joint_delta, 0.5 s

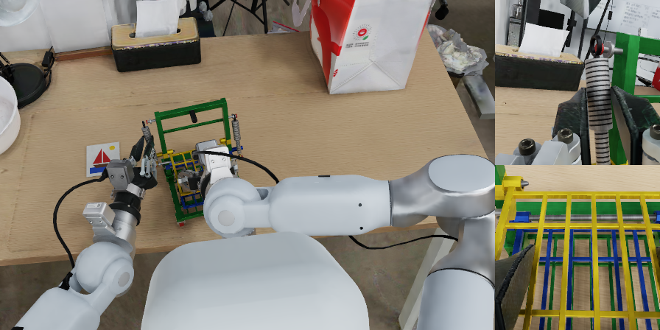R joints 24 63 -70 103 117 -4 68, 623 18 103, 79 13 -60, 16 -99 0, 71. L joints 37 -49 12 -102 -58 -7 -22, 664 128 158, 96 -28 6, -28 -92 27, 15. Camera -122 22 1037, 62 -8 -78, -13 -99 0

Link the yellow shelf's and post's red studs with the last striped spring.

R500500500500500500500460 L488508494493468542501485
